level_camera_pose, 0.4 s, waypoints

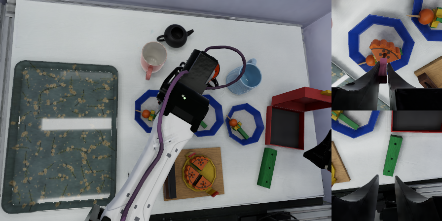R 523 494 -33, 4 94 33, 99 0 -13, 23. L 138 580 117, 23 92 30, 81 -1 -59, 10. Camera 708, 21 97 15, 98 -21 0
R631624242504594533599500487023 L535645279523592530581499441010

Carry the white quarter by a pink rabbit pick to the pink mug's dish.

R631623242504594533599500487024 L536647281526591531579498439000
